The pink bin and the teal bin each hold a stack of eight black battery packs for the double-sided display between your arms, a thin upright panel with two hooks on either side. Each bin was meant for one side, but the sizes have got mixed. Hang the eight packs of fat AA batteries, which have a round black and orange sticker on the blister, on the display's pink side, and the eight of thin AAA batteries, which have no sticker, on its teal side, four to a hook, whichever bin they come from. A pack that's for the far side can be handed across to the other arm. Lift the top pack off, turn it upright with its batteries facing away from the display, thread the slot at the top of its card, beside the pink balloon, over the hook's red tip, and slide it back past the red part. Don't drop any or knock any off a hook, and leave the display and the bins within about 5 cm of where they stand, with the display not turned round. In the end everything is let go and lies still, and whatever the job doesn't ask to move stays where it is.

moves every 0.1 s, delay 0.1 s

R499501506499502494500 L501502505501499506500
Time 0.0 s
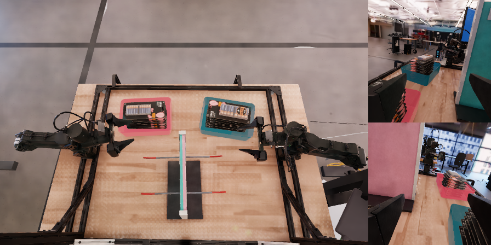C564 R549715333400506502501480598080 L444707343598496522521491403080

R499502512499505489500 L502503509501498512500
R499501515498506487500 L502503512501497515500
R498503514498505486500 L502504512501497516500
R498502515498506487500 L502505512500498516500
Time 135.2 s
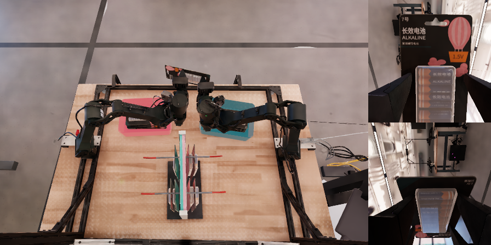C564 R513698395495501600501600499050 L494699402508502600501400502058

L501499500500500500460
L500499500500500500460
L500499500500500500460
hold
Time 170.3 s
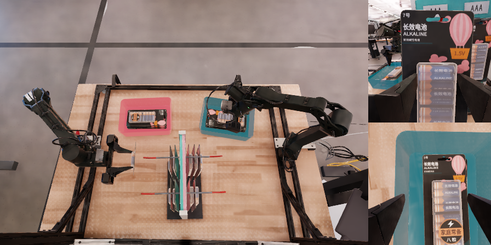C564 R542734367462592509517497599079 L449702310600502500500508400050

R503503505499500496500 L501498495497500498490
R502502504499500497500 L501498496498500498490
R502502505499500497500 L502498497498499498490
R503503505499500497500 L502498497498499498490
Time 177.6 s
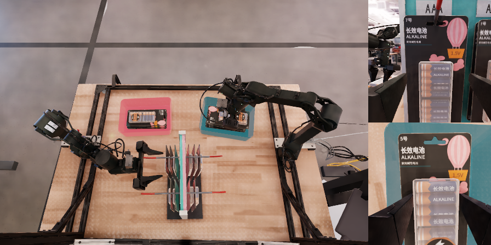C564 R542734369474596510516495599056 L475703307598482501502502400079

R500494487504500502490 L488502504493501502500
R500494487503500503490 L490504507488502503500
R501494488503500503490 L491504508485502504500
R500494488503500504490 L491505510484502504500
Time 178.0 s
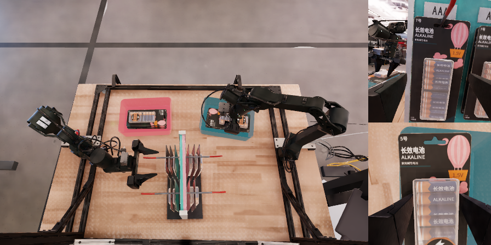C564 R542731364471595514516490598056 L471704308599485502500490400079

R500494488504500504490 L492506509485502504500
R500494488504500504490 L493505511485501504500
R500494487504500504490 L493505511485501504500
R500494487503500505490 L493506510485501503500
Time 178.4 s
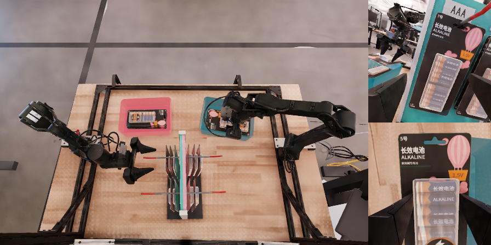C564 R542729359466592518516486598056 L468705312600491502499472404079

R500495487503499505490 L493505510486500503500
R500495487503499505490 L493505511486500503500
R500495487504499505490 L493506511486500503500
R499495487504499506490 L494506511486500503500
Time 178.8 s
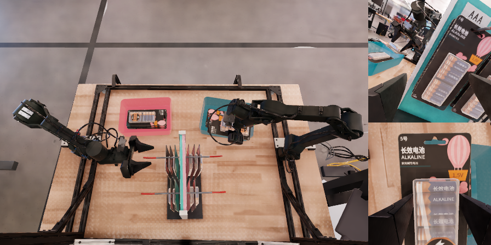C564 R541727354460589522516483597056 L465707316600496503501453412079

R500495487504499506490 L494505511486499503500
R500494487503499507490 L494506511486499503500
R500495487503499507490 L494506511486499502500
R499495487503499506490 L494505511486499502500
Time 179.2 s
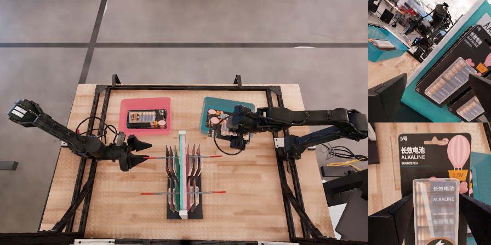C564 R541725348451583526516479596056 L462709321600502504504434425079

R499494487503498506490 L494506511486499502500
R499494487502498507490 L494507511486499502500
R500495487502498507490 L494506510486499502500
R500495487502498507490 L494506511487498502500
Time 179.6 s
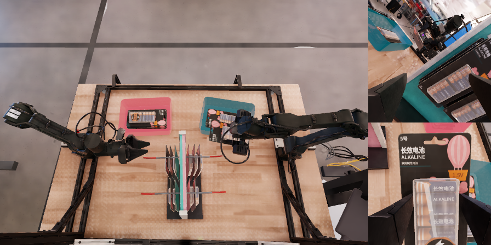C564 R541723343444578528515477596056 L460711325600505505507423437079

R500495486502498507490 L494505511486497502500
R500495487502498507490 L494505511487498502500
R500495487502498508490 L494506511486498502500
R500495487502498508490 L494506511486497502500
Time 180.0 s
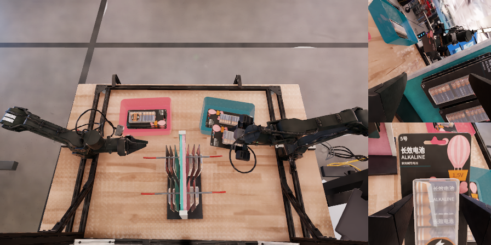C564 R541721337435571528514475596056 L458713329599510507512411455079

R499495486502498507490 L494506510487497502500
R500495487502498507490 L494505511487497501500
R500494487501497508490 L494505511487497501500
R500495487501497507490 L494506510487497502500
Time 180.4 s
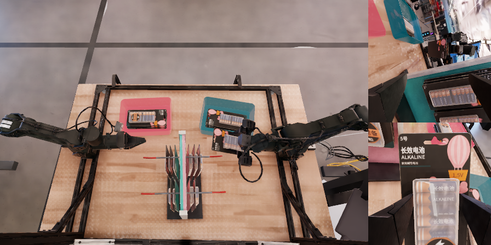C564 R540719331427563528514474596056 L455715334599514509515405473079

R500495486501498507490 L495505510487496501500
R500495486501498507490 L494504511487496501500
R500495487500498507490 L494504511487496501500
R500495487500498507490 L494506510487496501500
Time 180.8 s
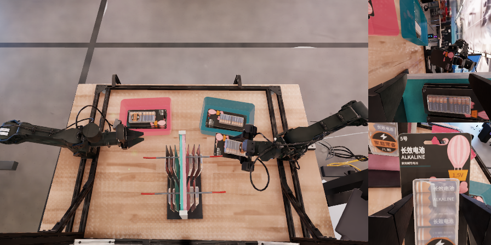C564 R540717326421555526513474596056 L453717338598518512519402492079

R500494486500497508490 L494505510487495500500
R500495486500497507490 L494505511488495501500
R500495487500498507490 L494505511488495501500
R501495487500498507490 L494505511488495500500
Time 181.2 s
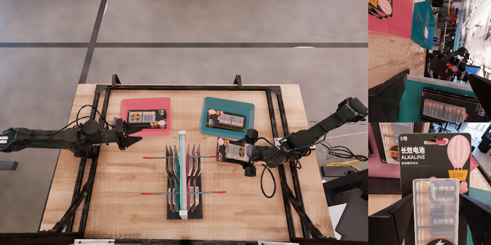C564 R540715321415548523511475596056 L451719342597521514520402509079

R501495487500497507490 L494505510488495499500
R500494487500497506490 L494505510488495499500
R500494486499498506490 L494505510488495499500
R501494487499498506490 L494505510488494499500
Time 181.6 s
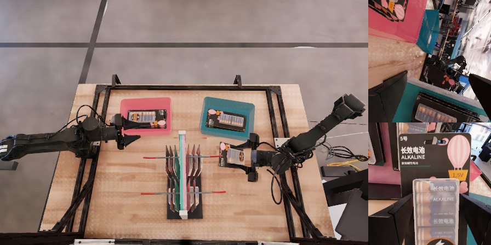C564 R540713315410539519510476597056 L448721347595524518518406528079

R501495486499498506490 L493506510488494500500
R500495486499498506490 L493506511488494502500
R500495486499498506490 L494505511489494502500
R501496487499497506490 L494504510489494503500
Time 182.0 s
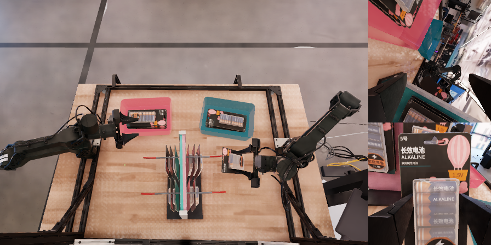C564 R540711309406531516509478597056 L446721351594526522515411544079

R501495486499497506490 L494506510488494504500
R501495486499498505490 L493505510487493506500
R500495486498498505490 L493505511487493507500
R501496487499498504490 L493505511487493507500
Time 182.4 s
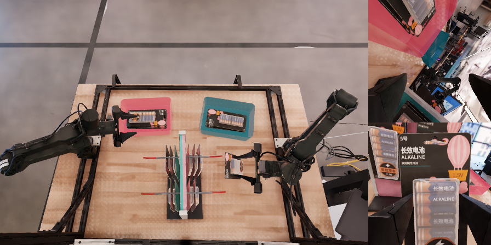C564 R540709303404524512507480598056 L443723355590537525516421560079

R501495487499498504490 L493506510487493507500
R501495486498498505490 L493505510487492508500
R500495486498498505490 L493505511488492508500
R500495487498499504490 L493505510488493508500
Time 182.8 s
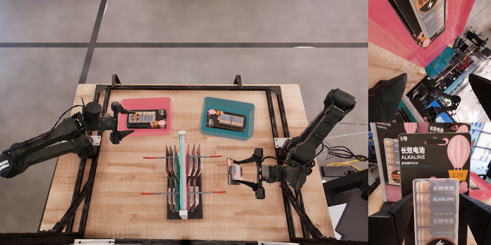C564 R540707298402518508505483598056 L440725360582551526517435574079

R501495486498498504490 L493505510487493508500
R500494486498498504490 L493505510487492509500
R500494486497498504490 L493506510488492509500
R500495487498499504490 L493506510488493508500
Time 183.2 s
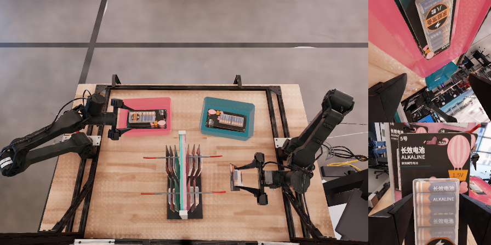C564 R540705292401513505503485599056 L437727364572565524515451586079

R500495486497499504490 L493507510488493508500
R500494486497499504490 L493506510489493509500
R500494487497498503490 L493506509490494509500
R500496493 L496504506494496505500
